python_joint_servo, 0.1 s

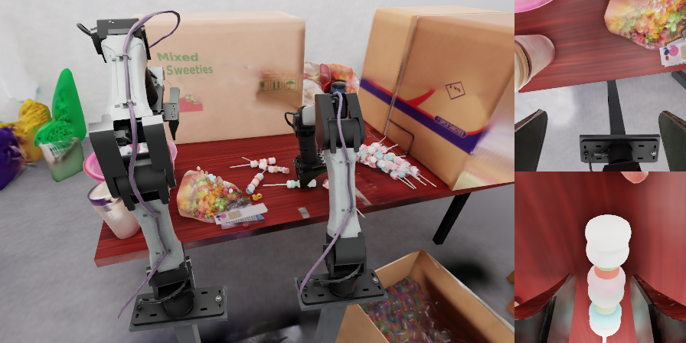R joints -1 124 94 -59 13 90, 410 -202 20, 0 -22 -98, -100 2 -1, 43. L joints 11 85 110 -88 5 11, 272 232 309, 47 0 -89, -2 -100 -1, 87. Camera -377 59 637, 81 -10 -58, -12 -99 0
right.servo_j([-0.024, 2.164, 1.633, -1.037, 0.221, 1.573])
right.gripper.move(0.043)
left.servo_j([0.188, 1.486, 1.928, -1.534, 0.090, 0.185])
left.gripper.move(0.087)

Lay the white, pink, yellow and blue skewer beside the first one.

right.servo_j([-0.025, 2.174, 1.633, -1.045, 0.202, 1.581])
right.gripper.move(0.044)
